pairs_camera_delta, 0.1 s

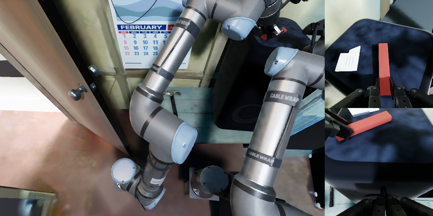R 481 -169 691, 0 -3 100, 100 4 0, 0. L 415 -291 697, 52 17 83, 43 79 -43, 21. Camera 1078, 2 -48 -88

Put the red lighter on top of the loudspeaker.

R: position x=+0 y=+0 z=+0 | L: position x=+3 y=+0 z=+0 rotation rx=+0.4 ry=+0.7 rz=+0.7 grip=-21
